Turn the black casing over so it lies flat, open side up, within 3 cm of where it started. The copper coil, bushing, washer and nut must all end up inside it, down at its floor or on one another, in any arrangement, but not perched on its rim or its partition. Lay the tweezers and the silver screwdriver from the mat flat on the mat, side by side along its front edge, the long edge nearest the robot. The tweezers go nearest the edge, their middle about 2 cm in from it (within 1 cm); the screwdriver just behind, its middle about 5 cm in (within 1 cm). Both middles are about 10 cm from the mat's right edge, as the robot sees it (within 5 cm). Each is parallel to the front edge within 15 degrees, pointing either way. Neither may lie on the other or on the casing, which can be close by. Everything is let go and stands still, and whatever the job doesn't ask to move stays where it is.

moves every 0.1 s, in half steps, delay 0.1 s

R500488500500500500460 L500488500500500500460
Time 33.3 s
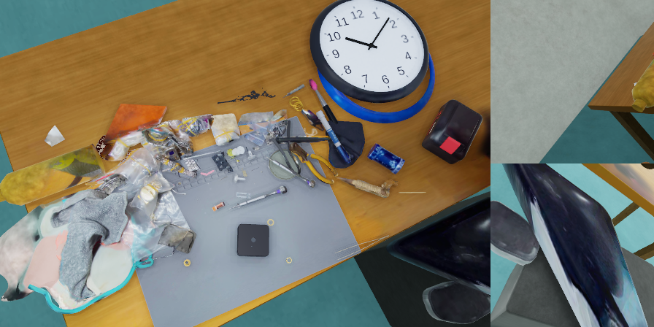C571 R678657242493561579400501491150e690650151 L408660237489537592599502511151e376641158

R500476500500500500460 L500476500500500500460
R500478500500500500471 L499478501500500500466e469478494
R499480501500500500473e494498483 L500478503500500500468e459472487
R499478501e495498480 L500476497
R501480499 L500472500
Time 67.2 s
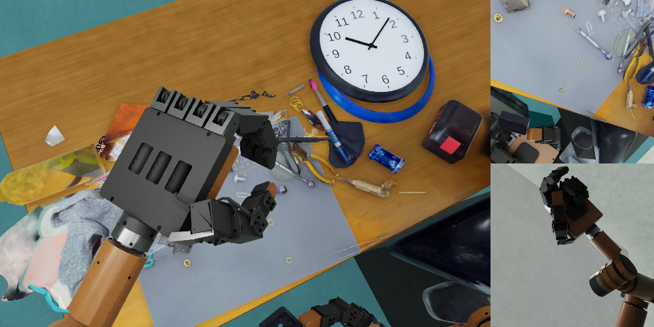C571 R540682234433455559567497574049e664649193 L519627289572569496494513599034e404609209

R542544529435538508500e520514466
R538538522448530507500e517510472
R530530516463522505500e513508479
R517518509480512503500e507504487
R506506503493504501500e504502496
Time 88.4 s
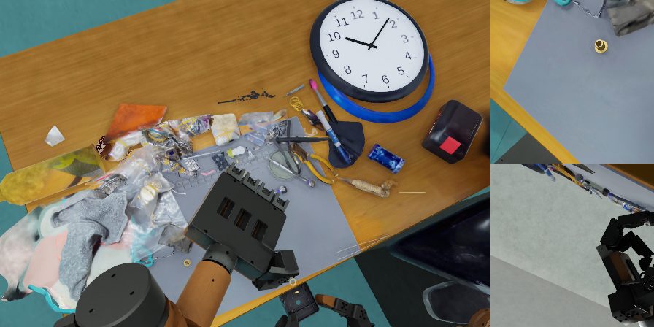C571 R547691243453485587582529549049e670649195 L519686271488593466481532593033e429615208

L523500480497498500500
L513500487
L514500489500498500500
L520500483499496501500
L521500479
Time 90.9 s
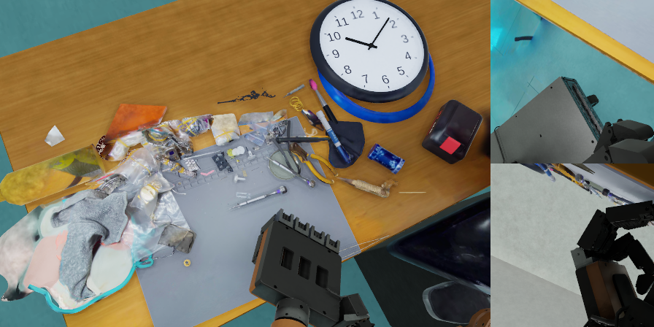C571 R547691243453485587582529549049e670649195 L540686251489591459470536588033e454617199

L510502479
L507498485
L506496489
L503486494
L501476499
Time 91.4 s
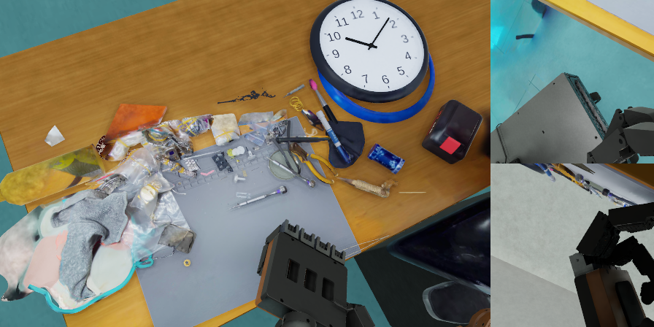C571 R547691243453485587582529549049e670649195 L542685248489590459470536588033e455618199

L501472501
L500472500
L499472501
L500472503
L501480501
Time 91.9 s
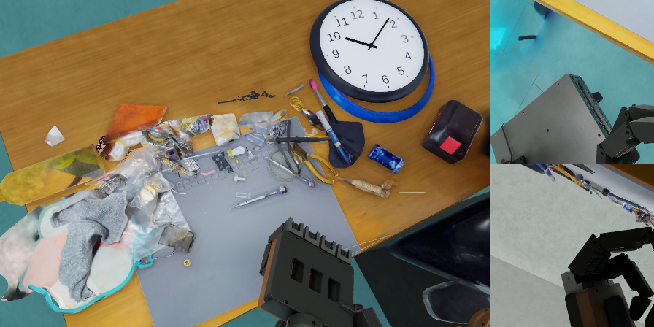C571 R547691243453485587582529549049e670649195 L542678248489590459470536588033e454616200

L500492500
hold
hold
hold
L489500508501498499500e489500506
L454502531506494497500e459504518
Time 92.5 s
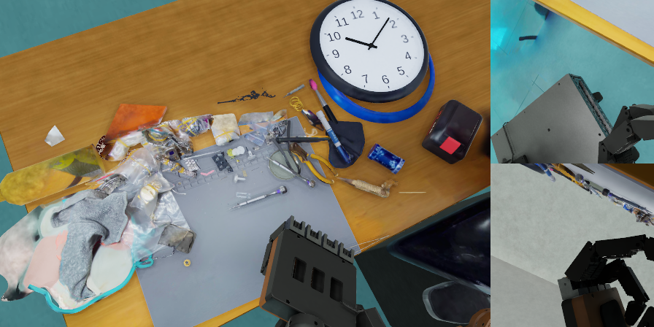C571 R547691243453485587582529549049e670649195 L541677249490591459470536588033e450615202

L413504552510490496500e422506529
L379506554511486497500e392502533
L357508545513486499500e374494529
L351510531511488497500e367488522
L358512513507490499500e377482512
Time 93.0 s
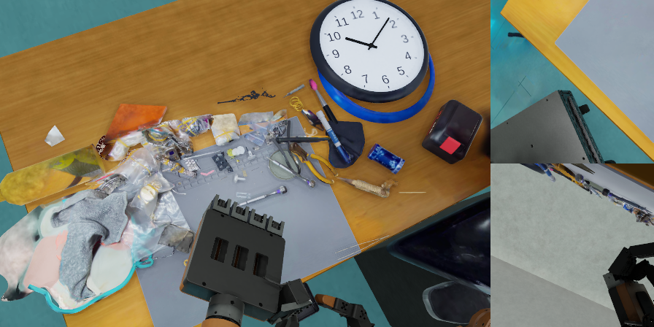C571 R547691243453485587582529549049e670649195 L510678260498595468461529587034e427614208

L384512499504494501500e402480503
L429508497e441486500
L473502498e479494498
L496500499
hold
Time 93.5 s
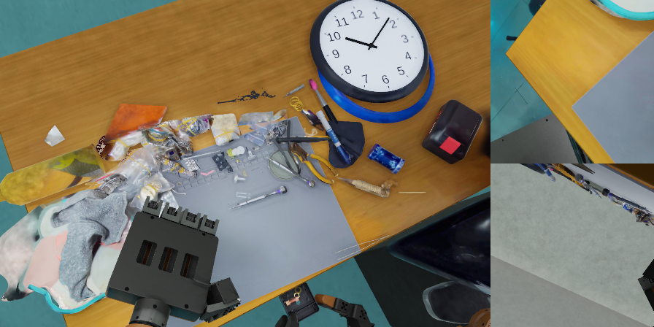C571 R547691243453485587582529549049e670649195 L494680260498595470458527587033e410612209

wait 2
L500512500
L500524500
L499518499
L499518499
L500526500
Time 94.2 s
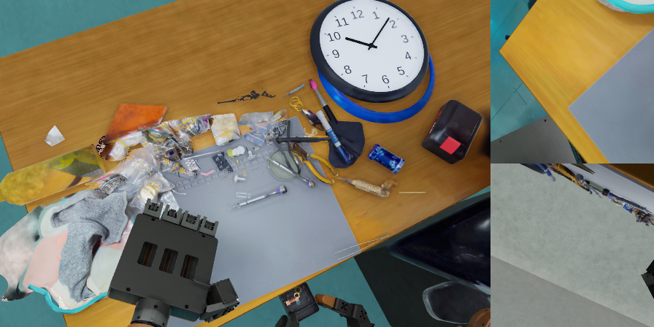C571 R547691243453485587582529549049e670649195 L494684260499595470458527587034e411613208

L500518500
L500508497e506492506
L500504500e504488507
L510500496
L520498489
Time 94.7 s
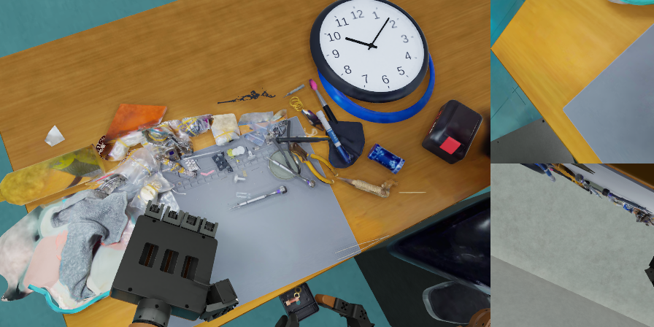C571 R547691243453485587582529549049e670649195 L494686259498595470458527587033e412613208

L516500490
L517500492
L521500487
L514500492
L517500497
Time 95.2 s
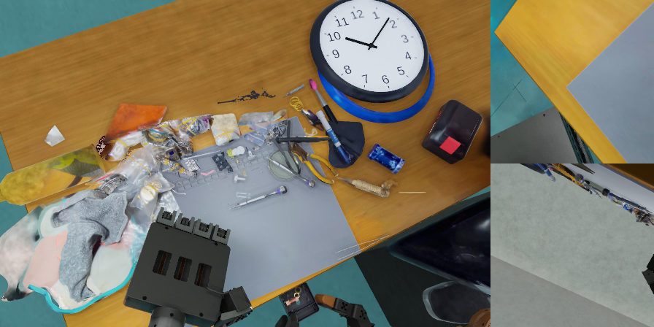C571 R547691243453485587582529549049e670649195 L499686257499595470458527587033e416615208

L524500499
L528500497
L528500497
L528500497
L528500497
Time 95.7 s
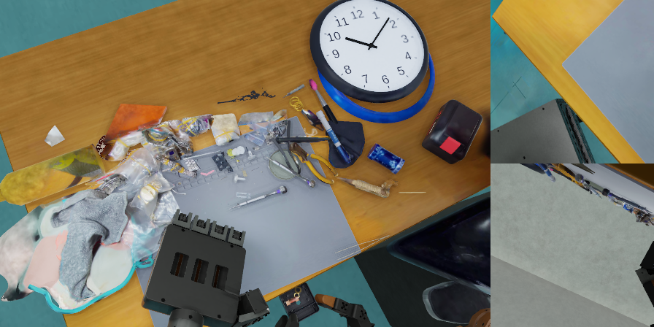C571 R547691243453485587582529549049e670649195 L506686256498595470458527587033e423616207

L528500497
L528500497
L528500497
L530500499
L530498499
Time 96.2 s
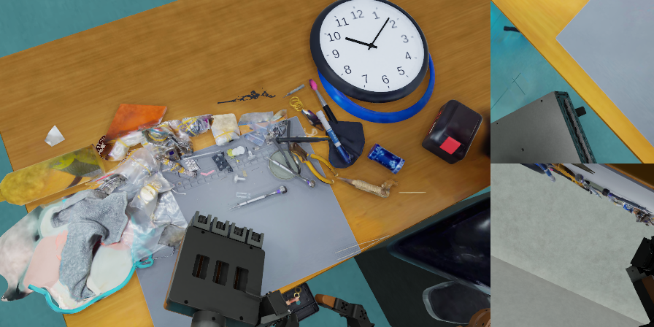C571 R547691243453485587582529549049e670649195 L513686256498595470458527587033e430617206

L528498497
L528500497
L528500497
L528500497
L528500497
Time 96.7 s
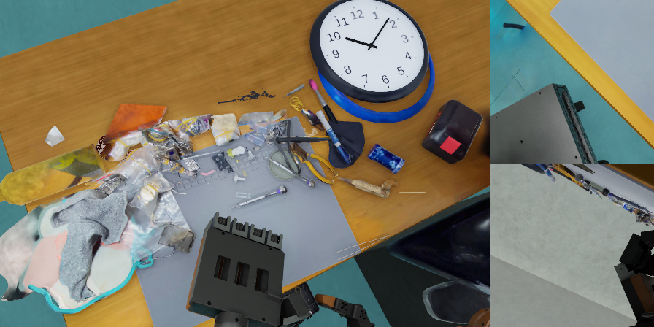C571 R547691243453485587582529549049e670649195 L521686255498595470458527587033e438618205

L528500497
L528500497
L528498497
L530498496
L528500497
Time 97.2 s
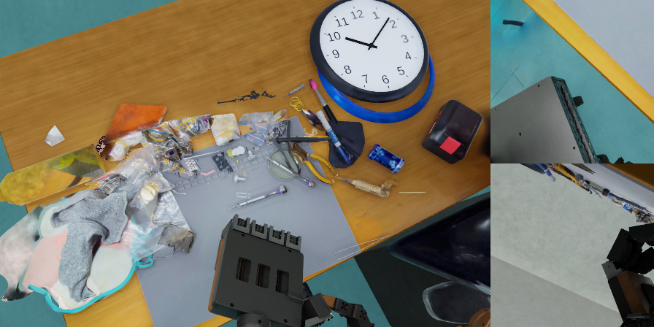C571 R547691243453485587582529549049e670649195 L528686255498595470458527587033e445617203

L528500497496502501500
L528500497493506501500
L530498499493508501500
L518498499496504501500
L518498499496504501500
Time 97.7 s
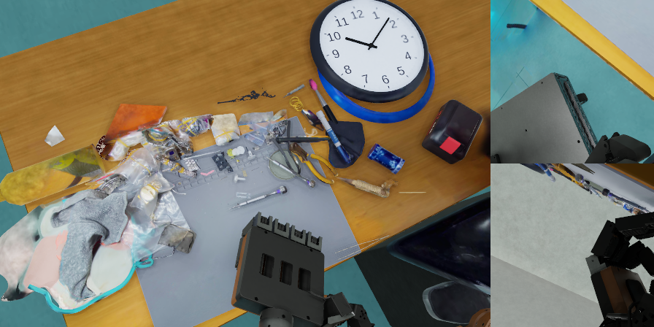C571 R547691243453485587582529549049e670649195 L535686254496594465462530587033e451616201

L524500499491508503500
L530498499491508503500e524498490
L520498500496504501500e517506489
L520502497494504500500
L525500497493508501500
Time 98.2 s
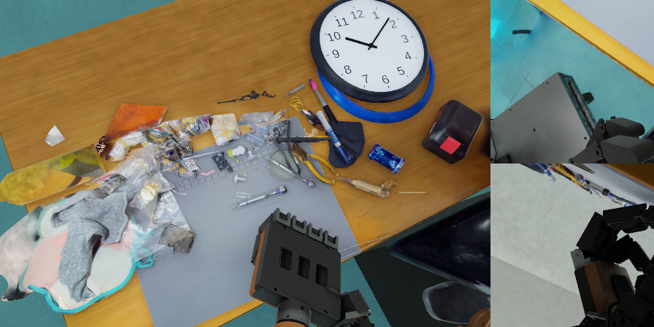C571 R547691243453485587582529549049e670649195 L541686254491591460466535588033e456614200

L528498497491508503500
L518498499496504501500
L511502492
L509506483
L509504480
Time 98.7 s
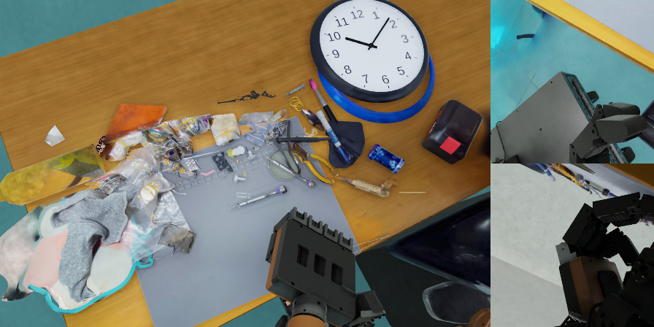C571 R547691243453485587582529549049e670649195 L546686252489590458469537588033e461612198

L509500483e504516487
L507506487e506516486
L506514489
L506508489
L506502486
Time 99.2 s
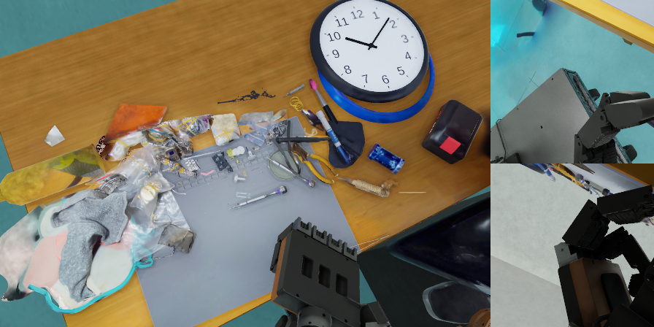C571 R547691243453485587582529549049e670649195 L547688248489590458469537588034e462615196

L503498492
L500496500
L499486501
L500474500
L501472501
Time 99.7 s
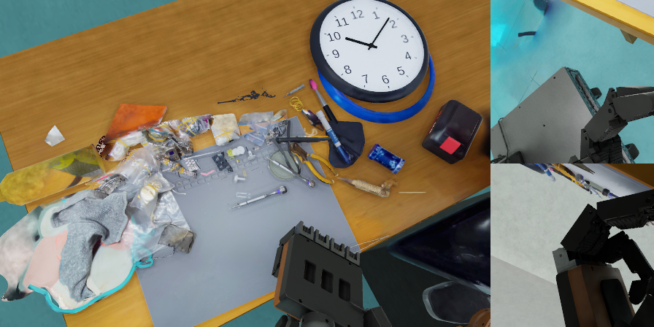C571 R547691243453485587582529549049e670649195 L548685247488590458469537587033e462614197

L501472501
L500472500
L499472501
L500472503
L501478501e501504499
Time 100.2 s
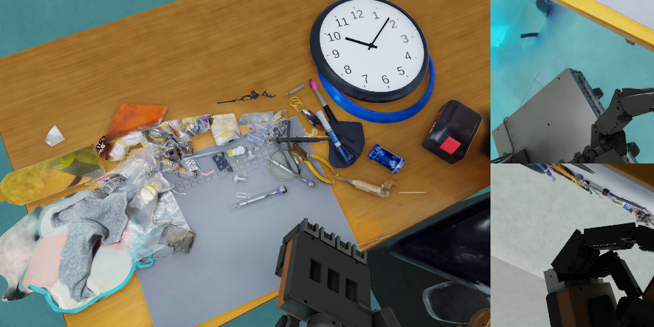C571 R547691243453485587582529549049e670649195 L548677247488590458469537587033e461612198

L501490501e501508496
hold
hold
hold
L503498509500498494500e493504501
L505490534502494482500e476516507
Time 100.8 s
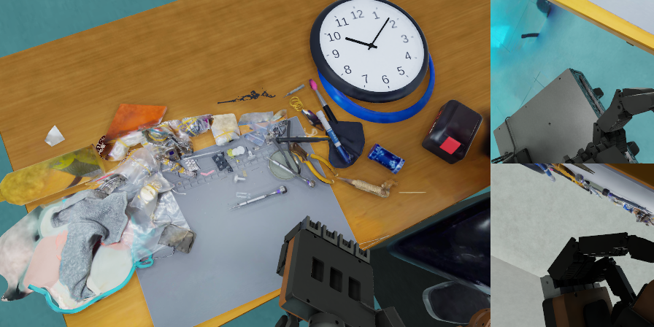C571 R547691243453485587582529549049e670649195 L548676248491590458469538587033e459614198

L504476569507490465500e453530510
L494460599513484453500e432542511
L475440617517482446500e418548508
L451418624523484441500e401550502
L427402617529488444500e390548496
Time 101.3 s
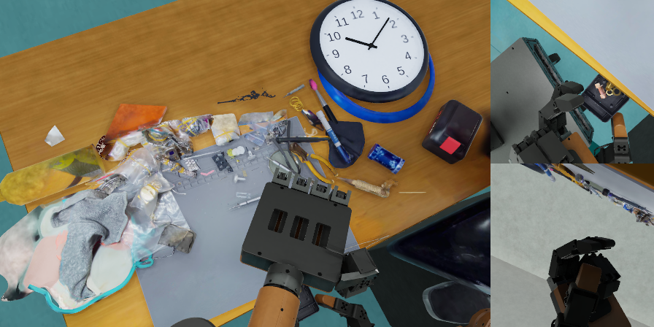C571 R547691243453485587582529549049e670649195 L545660275539588472476538589034e442623200

L409392595532494449500e390542491
L403388567533502456500e390534485
L408400537533506468500e401524482
L424416511528508478500e415514482
L445438495521510487500e436508484
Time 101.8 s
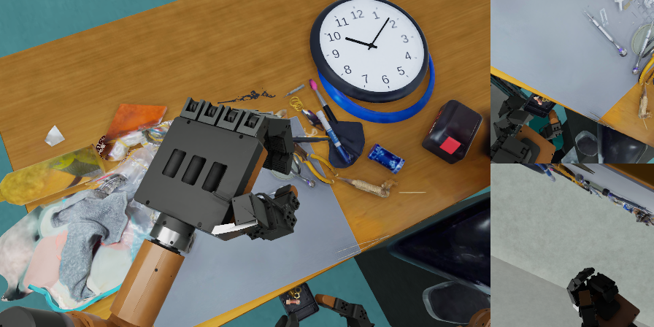C571 R547691243453485587582529549049e670649195 L523631290570571494490517598034e417631197

L468466493511506494500e462504490
L487490496e486502497
hold
hold
hold
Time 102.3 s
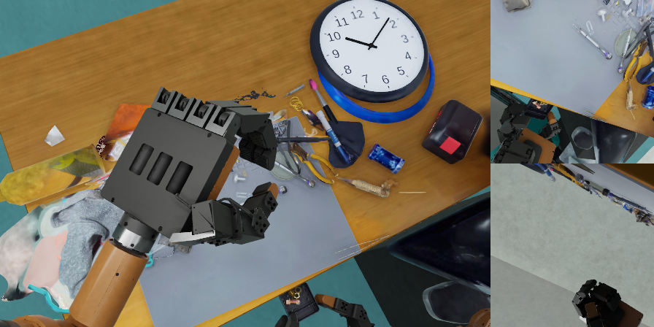C571 R547691243453485587582529549049e670649195 L519627289572570496493513599034e410632195

hold
R501498499
R503494494
R503484494
R501476496
R501474496
R503478497
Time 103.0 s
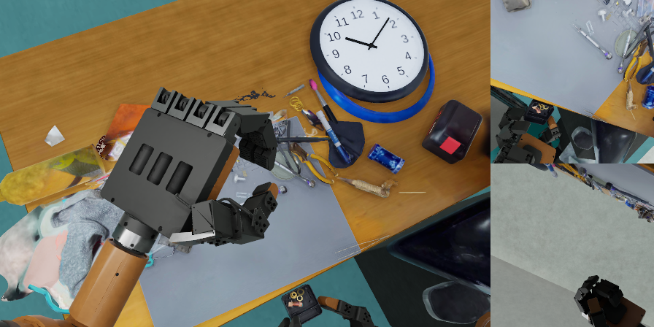C571 R548686242453485587582529549049e673649195 L519627289572570496493513599034e410632195

R501476499e517494511
R500474500e517492514
R500472500
R500472500
R500472500
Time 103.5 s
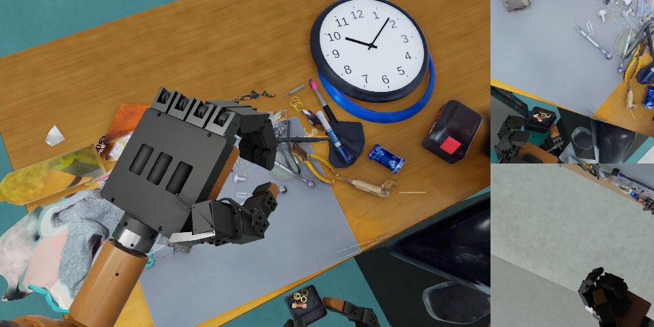C571 R548679242453485587582529549048e676648197 L519627289572570496493513599034e410632195

R500472500
R500476500
R500476500
R500474500
R500472500
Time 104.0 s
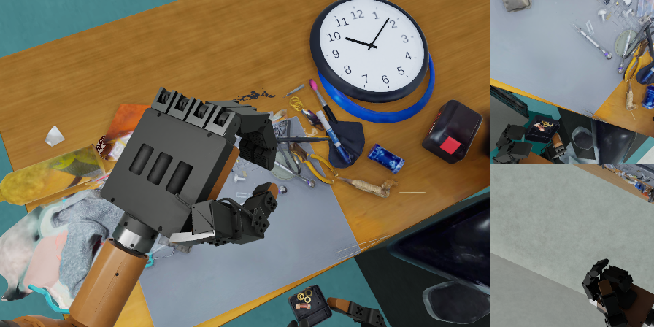C571 R548672242453485587582529549048e678647199 L519627289572570496493513599034e410632195

R500472500
R500472500
R500472500
R500472500
R500482500
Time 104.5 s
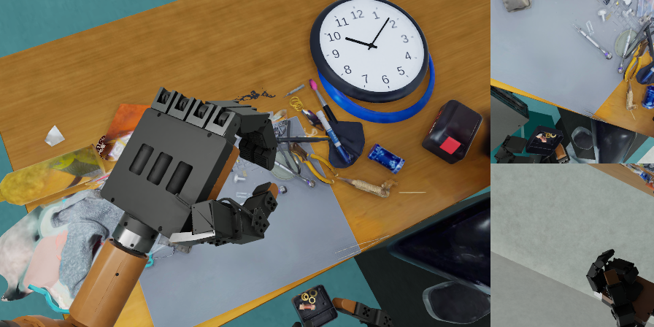C571 R548665242453485587582529549048e680646200 L519627289572570496493513599034e410632195

R500494500
hold
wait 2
R499502501499502499500e499500501
R494506508494504497500e493498504
R486512517490506496500e483496508
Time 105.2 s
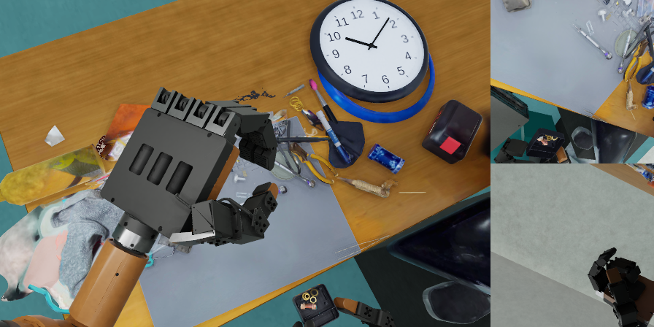C571 R547665243454487588583529547048e679645202 L519627289572570496493513599034e410632195

R481518524486510494500e474496514
R477520528485512493500e469492517
R470522532480514491500e462490521
R467524535477516491500e455488522
R466522536477518491500e452486522
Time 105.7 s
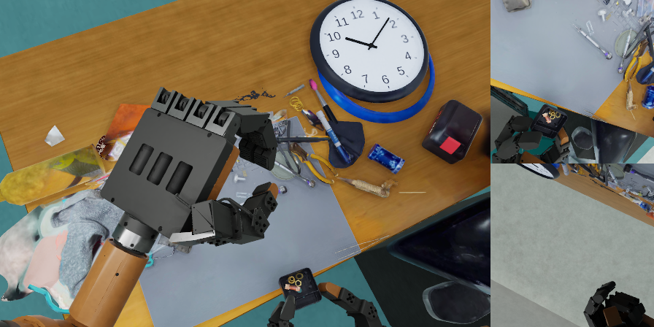C571 R541671251466507594590530530049e670643206 L519627289572570496493513599034e410632195

R466518536477520491500e450482524
R464514535476520493500e449478525
R464508535476520493500e446476522
R464502532477520494500e447474521
R464498529480520497500e449472519
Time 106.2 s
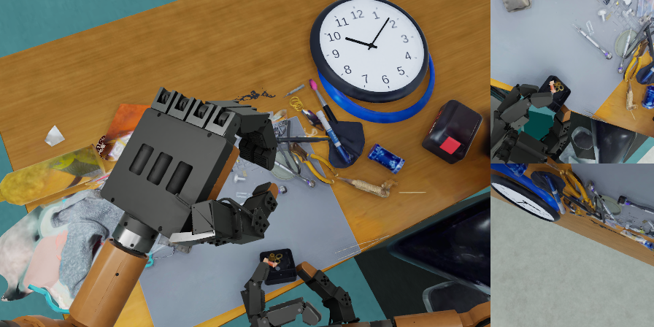C571 R532676261487532594596527504049e657637212 L519627289572570496493513599034e410632195

R466494528480518497500e452472517
R467488524482518498500e453472515
R470484521484518501500e459472512
R473484518487514501500e465474510
R476484515487512501500e467476507
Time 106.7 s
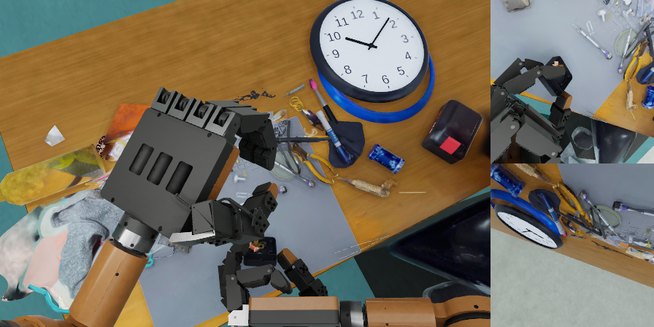C571 R524673267503548587595525483049e646630215 L519627289572570496493513599034e410632195

R480484511490510501500e474480505
R486488508493506501500e482486504
R491492506e490492501
R496496501e497498500
hold
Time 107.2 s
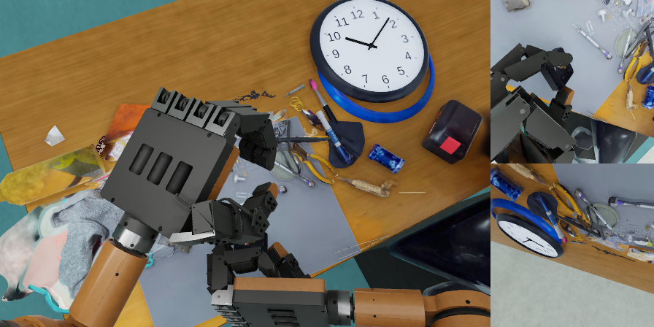C571 R521671269507553584594525477049e641627216 L519627289572570496493513599034e410632195

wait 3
R501510501
R501518504
R501520504
R501520504
R501520504
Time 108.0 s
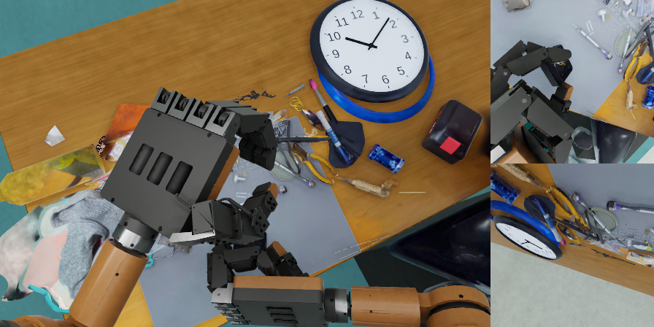C571 R521675270507553584594525477049e640627216 L519627289572570496493513599034e410632195

R501520504
R500516500e499492507
R499512496e503492509
R501510496
R499510493
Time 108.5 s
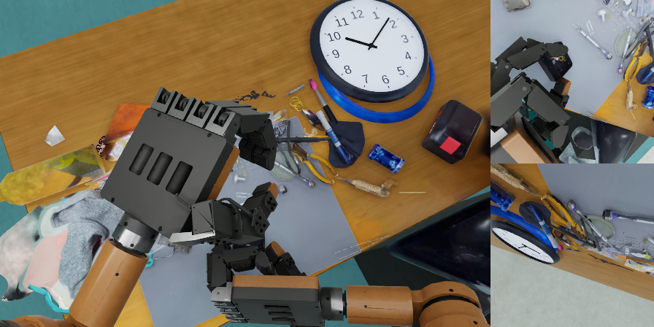C571 R521679270507553584594525477049e639626216 L519627289572570496493513599034e410632195

R497514491
R497516489
R499514490
R500512494
R499512496
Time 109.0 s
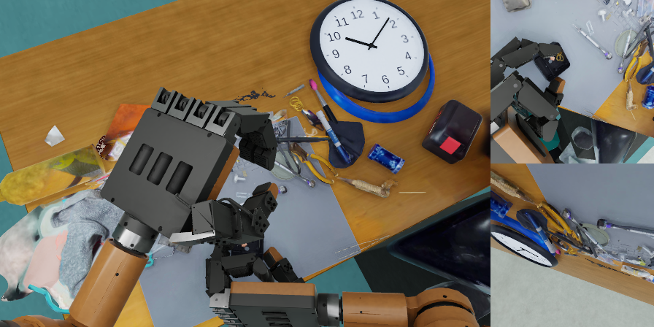C571 R521682268507553584594525477049e639627215 L519627289572570496493513599034e410632195

R499512496e499494504
R500508497500502500517e501492507
R503502500500502500517
R501502499500500500505
hold
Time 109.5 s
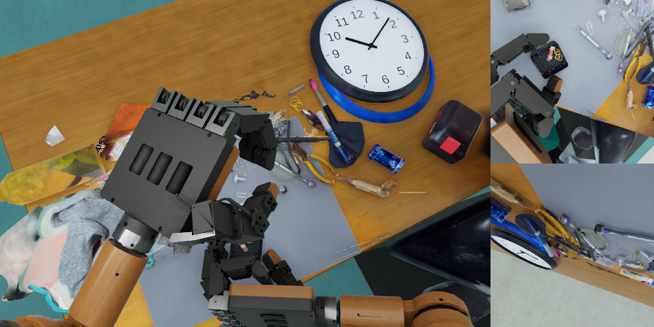C571 R520683267507553584594525476065e639627215 L519627289572570496493513599034e410632195

hold
hold
R504496499500500500510
R509492494500500500510
R507482496
R504476499
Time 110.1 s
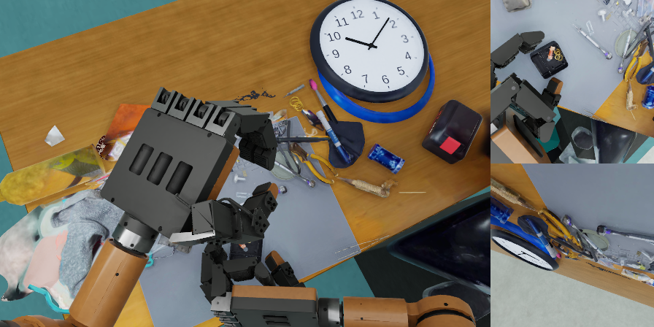C571 R522681266507554584594525475075e641627216 L519627289572570496493513599034e410632195

R503472500
R503476500
R504476499501500499495
R504474496500500500495
R504474496500500500489
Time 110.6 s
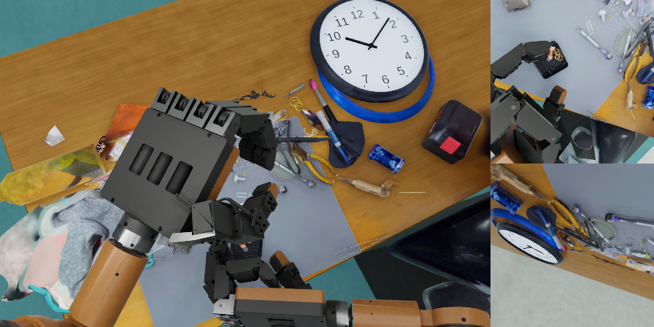C571 R522674266507554584594525476070e644627218 L519627289572570496493513599034e410632195

R507474496500500500489
R506472497501500501489
R506474497500500500489e511496509
R503486497500500500489e507492510
R501494501501500499489
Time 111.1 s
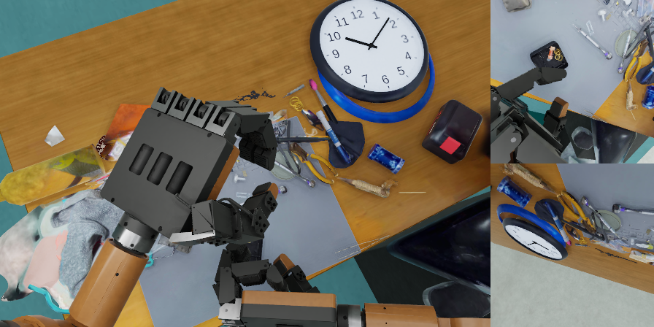C571 R524668265508554584594525475040e647627219 L519627289572570496493513599034e410632195

R500500500501500499491
R500500500500500500493
hold
hold
hold
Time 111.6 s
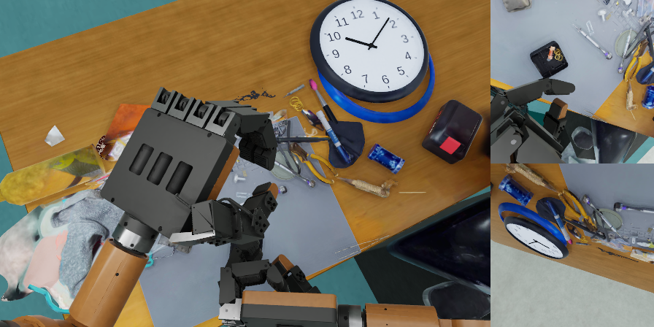C571 R524668265508554584594525475030e648627219 L519627289572570496493513599034e410632195

hold
R501502499499500501500e504500501
R507506496491500506500e513504502
R516514493483504511500e525512500
R524518493476508515500e535516499
R533520496472510520500e544520496
R540518500467516524500e552522493
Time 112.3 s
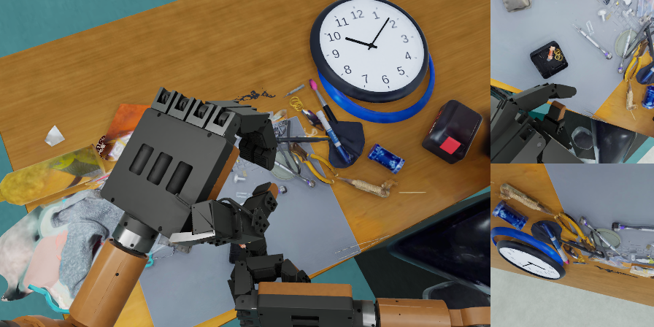C571 R528671263504568573589531466030e655630219 L519627289572570496493513599034e410632195

R549518505464520524500e559522492
R559516512463522525500e565522489
R568512520464528527500e569520488
R578514528464532524500e571520484
R585518532466532522500e569516482
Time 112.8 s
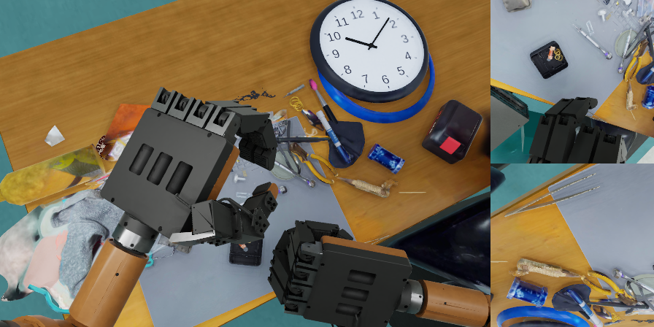C571 R545675267498589546569534436030e671635216 L519627289572570496493513599034e410632195

R587518532467534518500e567512482
R589520530470532515500e562508481
R585518526472530514500e554514472
R578520522477528508500e548506481
R564516516480522505500e540500486
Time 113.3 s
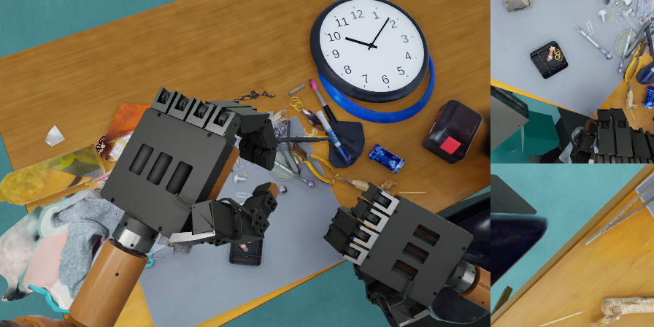C571 R567679275495598521542521412030e687638212 L519627289572570496493513599034e410632195

R548512512484516504500e528500489
R528508506491510503500e517500494
R510504501e507500499
hold
hold
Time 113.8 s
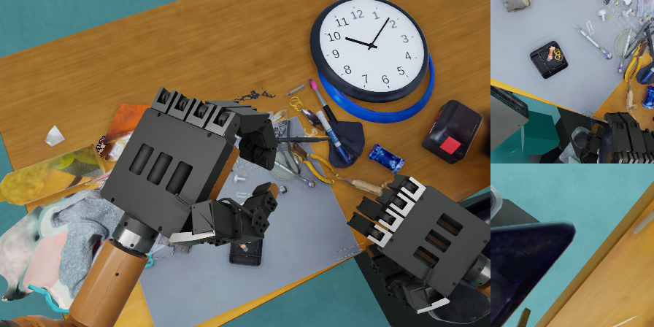C571 R574681276494599515534516407030e691638209 L519627289572570496493513599034e410632195

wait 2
R500510500
R500518500
R501520499
R501520499
R499516499
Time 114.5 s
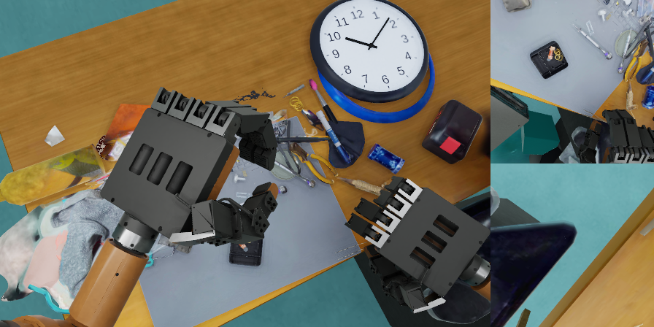C571 R574685277495599515534516407030e690641206 L519627289572570496493513599034e410632195

R499512499
R500510500500500500495
R500508500500500500495
R500506500500500500492
R501508499500500500493
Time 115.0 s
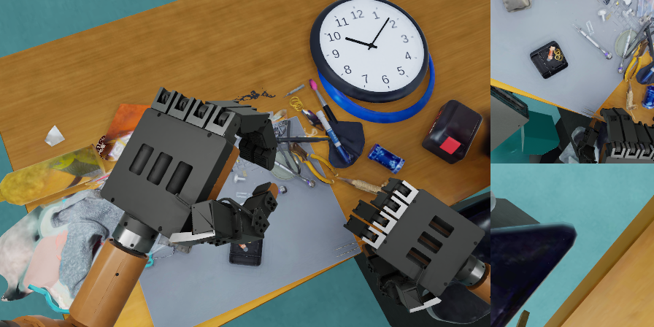C571 R574687277494599515534516407022e688643203 L519627289572570496493513599034e410632195

R501506499500500500493
R500504500500500500495
R500502500500500500494
hold
hold
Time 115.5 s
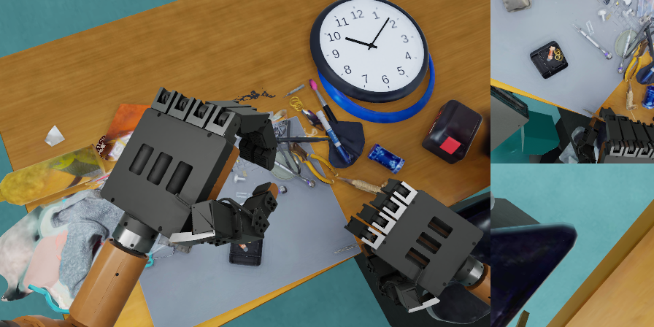C571 R574688276494599515534516407005e687645201 L519627289572570496493513599034e410632195

hold
hold
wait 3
R500492500
R500484500
R500478500
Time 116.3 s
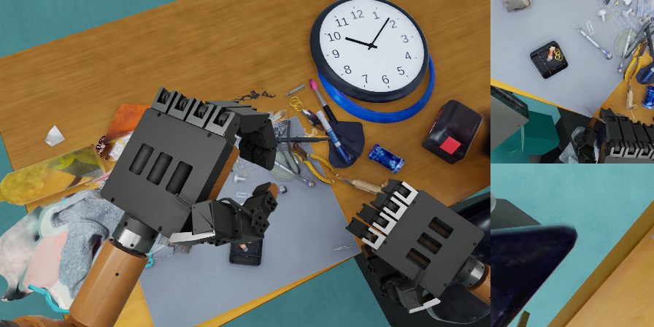C571 R574686276494599515534516407006e688643203 L519627289572570496493513599034e410632195

R500474500
R500472503
R500474503
R500486500
hold
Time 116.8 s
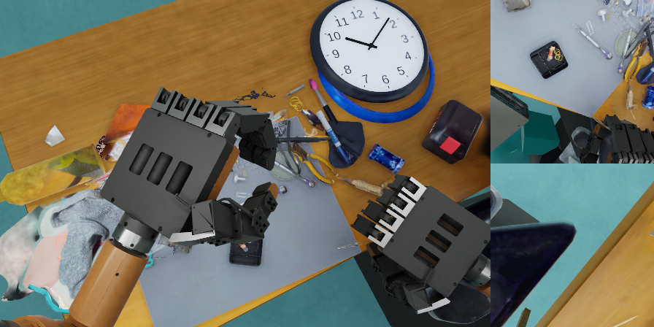C571 R574681276494599515534516407006e690638210 L519627289572570496493513599034e410632195

hold
hold
R470502496500494500500e476504504
R407508479500482500500e425516504
R362512459500474500500e387520499
R383508455499478501500e405512498
